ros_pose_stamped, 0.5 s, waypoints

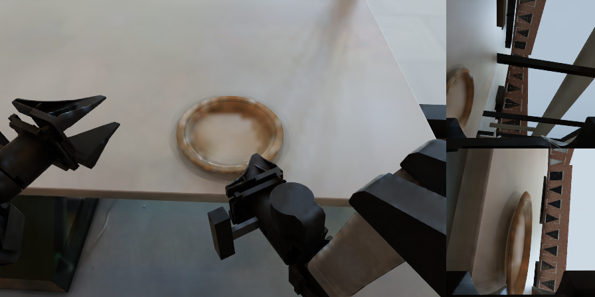R 419 -26 39, 85 46 -25, 22 12 97, 32. L 391 217 189, 88 -47 1, 6 15 99, 51. Camera 61 36 533, 62 1 -78, 3 -100 1
right_pose: {position: {x: 0.4191, y: -0.0264, z: 0.0385}, orientation: {x: 0.404, y: 0.680, z: 0.525, w: 0.315}}
right_gripper: {position: 0.0318}
left_pose: {position: {x: 0.3913, y: 0.2168, z: 0.1893}, orientation: {x: 0.569, y: 0.410, z: 0.316, w: 0.638}}
left_gripper: {position: 0.0506}

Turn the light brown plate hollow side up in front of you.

right_pose: {position: {x: 0.4141, y: -0.0287, z: 0.0292}, orientation: {x: 0.409, y: 0.688, z: 0.514, w: 0.309}}
right_gripper: {position: 0.0317}
left_gripper: {position: 0.0497}
